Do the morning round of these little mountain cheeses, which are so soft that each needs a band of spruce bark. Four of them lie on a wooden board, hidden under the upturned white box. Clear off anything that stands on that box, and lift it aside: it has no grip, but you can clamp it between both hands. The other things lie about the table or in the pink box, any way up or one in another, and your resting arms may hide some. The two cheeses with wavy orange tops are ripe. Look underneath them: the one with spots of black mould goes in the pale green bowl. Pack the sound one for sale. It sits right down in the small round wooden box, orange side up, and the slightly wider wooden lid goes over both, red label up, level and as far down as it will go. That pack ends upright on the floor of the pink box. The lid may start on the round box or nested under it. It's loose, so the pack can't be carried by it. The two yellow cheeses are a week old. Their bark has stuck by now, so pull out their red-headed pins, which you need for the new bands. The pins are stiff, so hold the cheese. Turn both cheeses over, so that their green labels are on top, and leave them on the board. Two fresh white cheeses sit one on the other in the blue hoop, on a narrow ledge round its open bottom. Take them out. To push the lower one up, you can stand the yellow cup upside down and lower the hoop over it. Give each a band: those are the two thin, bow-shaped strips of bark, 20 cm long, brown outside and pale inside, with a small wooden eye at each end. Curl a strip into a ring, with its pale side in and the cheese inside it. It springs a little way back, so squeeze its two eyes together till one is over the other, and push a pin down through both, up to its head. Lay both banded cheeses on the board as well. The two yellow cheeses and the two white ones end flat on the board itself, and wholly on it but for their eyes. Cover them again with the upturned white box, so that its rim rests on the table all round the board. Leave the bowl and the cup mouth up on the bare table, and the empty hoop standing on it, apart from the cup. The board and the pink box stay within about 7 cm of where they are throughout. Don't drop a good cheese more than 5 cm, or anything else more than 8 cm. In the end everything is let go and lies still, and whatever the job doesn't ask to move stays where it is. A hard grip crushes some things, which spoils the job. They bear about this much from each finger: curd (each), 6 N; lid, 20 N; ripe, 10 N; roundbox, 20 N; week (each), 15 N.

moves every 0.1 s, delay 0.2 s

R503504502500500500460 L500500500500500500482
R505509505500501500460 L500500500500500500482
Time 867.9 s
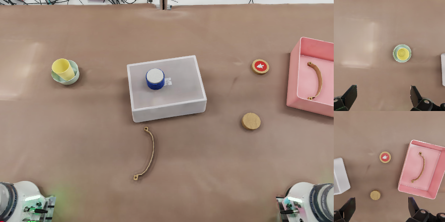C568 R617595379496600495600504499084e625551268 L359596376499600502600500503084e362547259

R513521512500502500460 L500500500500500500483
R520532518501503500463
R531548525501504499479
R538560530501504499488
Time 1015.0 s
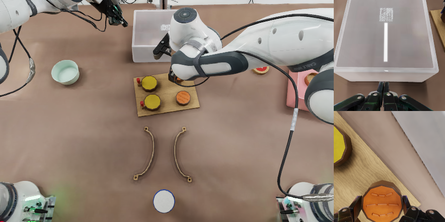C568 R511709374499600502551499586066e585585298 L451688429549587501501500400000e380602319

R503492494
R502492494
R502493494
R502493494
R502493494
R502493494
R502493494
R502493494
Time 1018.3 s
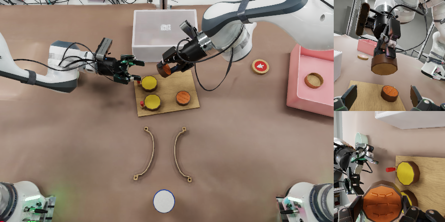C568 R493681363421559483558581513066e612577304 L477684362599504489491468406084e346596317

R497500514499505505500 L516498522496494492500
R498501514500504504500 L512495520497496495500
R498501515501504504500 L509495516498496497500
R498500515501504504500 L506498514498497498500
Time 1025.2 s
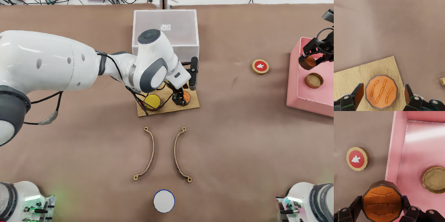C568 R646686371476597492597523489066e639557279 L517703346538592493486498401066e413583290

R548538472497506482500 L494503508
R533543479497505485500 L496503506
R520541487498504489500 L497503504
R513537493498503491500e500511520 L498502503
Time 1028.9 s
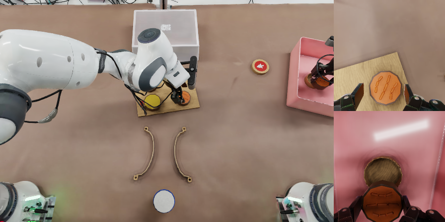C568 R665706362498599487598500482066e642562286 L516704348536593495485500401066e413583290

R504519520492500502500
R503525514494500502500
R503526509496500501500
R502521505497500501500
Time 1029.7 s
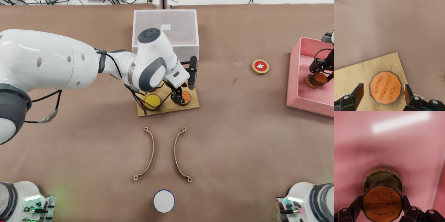C568 R666709367497598480598500482066e644567293 L516704348536593495485500401066e413583290

R501510510
R501512510
R501513509
R501513508499500500500
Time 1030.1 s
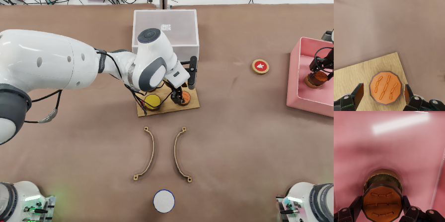C568 R667708369497598480598500482066e644567293 L516704348536593495485500401066e413583290

R501513506500500500500
R501512504502500500500
R501512504
R501512503504500500500
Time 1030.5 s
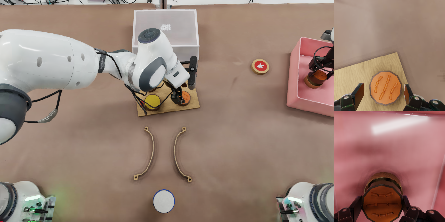C568 R667709371497598481598499482066e645568294 L516704348536593495485500401066e413583290

R500513501504499500500
R499513499504499500500
R499513497504499500500
R499511497504500500500
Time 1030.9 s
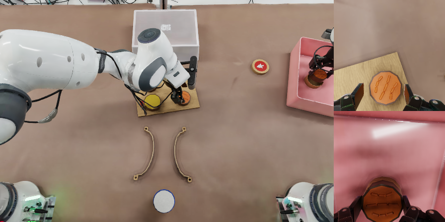C568 R667709373498599484598499482066e645568294 L516704348536593495485500401066e413583290

R498511495503500500500
R498511493503500500500
R498511493504500500500
R498511493504500500500
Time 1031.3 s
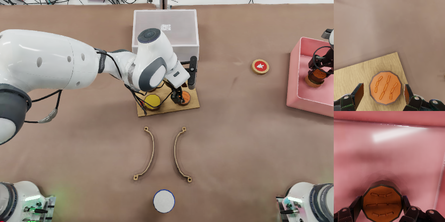C568 R668710374499599488598499482066e645568294 L516704348536593495485500401066e413583290

R498511492504500500500
R498511492504500500500
R498512493504500500500
R498512493504500500500
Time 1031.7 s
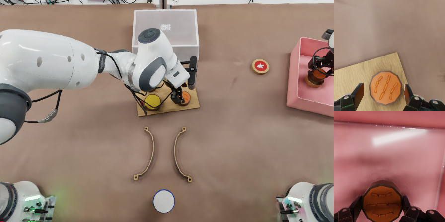C568 R668710374500600492598499482066e644567293 L516704348536593495485500401066e413583290

R498512493504500500500
R498512493504500500500
R498513494504500500500
R498513494504500501500
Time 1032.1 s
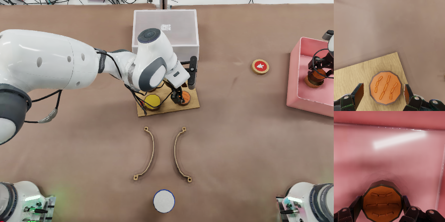C568 R668711374501600496598499482066e644566292 L516704348536593495485500401066e413583290

R498513494504500501500
R498513494
R498513494
R498513494
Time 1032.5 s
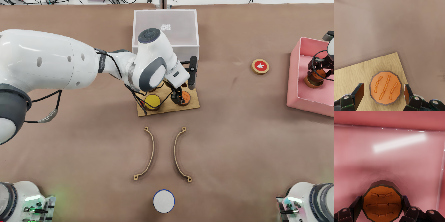C568 R668711374501600500598499482066e644565291 L516704348536593495485500401066e413583290

R498513494
R498513494
R498513494
R498513494
R498513494
R498513494
R498513494
R498513494
R498513494
R498513494
R498508494
R498503494
R498488491498500502500
R497473488496500502500
R495466476492500503500
R493464466489500503500
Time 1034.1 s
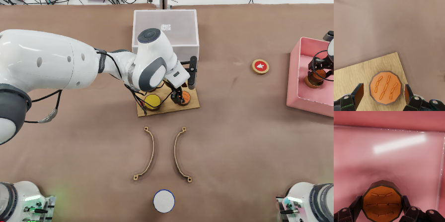C568 R668710374501600500598499482066e643565290 L516704348536593495485500401066e413583290

R492485471490500504500
R492507478492500504500
R492520486495500504500
R493526490497500504500
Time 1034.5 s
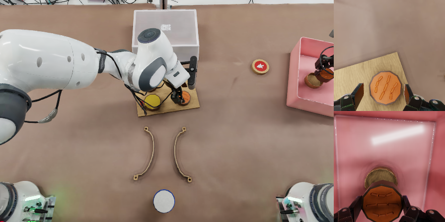C568 R668701368501600491598497481066e641561285 L516704348536593495485500401066e413583290

R494522494498500503500
R496517498
R497512500
R497510501
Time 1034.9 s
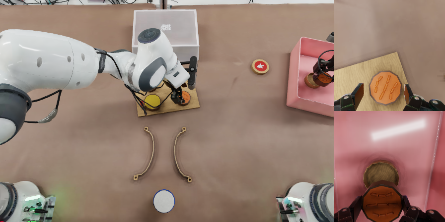C568 R667704364500599487598498481066e642561286 L516704348536593495485500401066e413583290

R497509502
R497509502
R497509502
R497509502
R497509502
R497509501
R498508501
R499505500
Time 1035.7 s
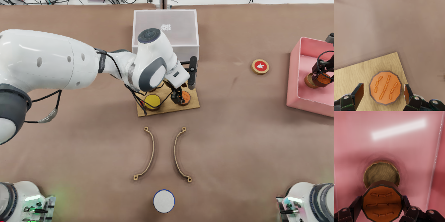C568 R666705364500599487598498482066e642562286 L516704348536593494485500401066e413583290

R500502501
hold
hold
hold
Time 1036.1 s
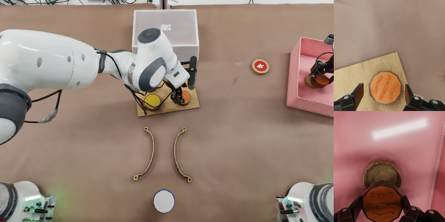C568 R666707364499599487598499482066e643562287 L516704348536593495485500401066e413583290

R500500504498500502500
R501501507496500502500
R501503511493500502500
R502504515490500503500
R501508515491499503500
R501512515493500502500
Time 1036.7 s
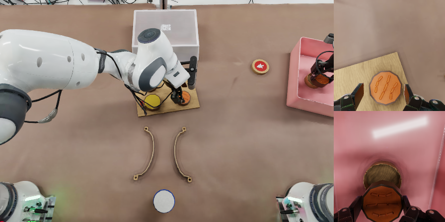C568 R666707365498599484598499481066e643564289 L516704348536593495485500401066e413583290

R500514510495499501500
R500513505496499501500
R499508502497499500500
R499503501
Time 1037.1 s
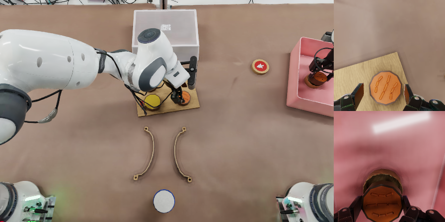C568 R667710369496598480598500481066e645568293 L516704348536593495485500401066e413583290

R500500503
R501500505
R501500507
R501501509
